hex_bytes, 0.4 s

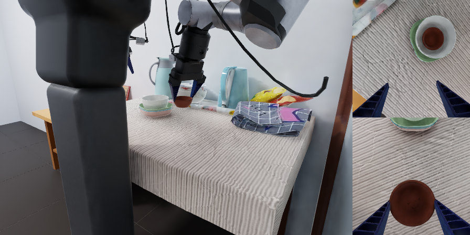R 25 167 768, -22 91 35, 84 0 54, 73. L -211 101 1060, 37 93 -6, 21 -14 -97, 80. Camera 294, 0 30 95, 100 0 0

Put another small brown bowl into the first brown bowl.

800800800800800800B117D57B87A47E6811800395
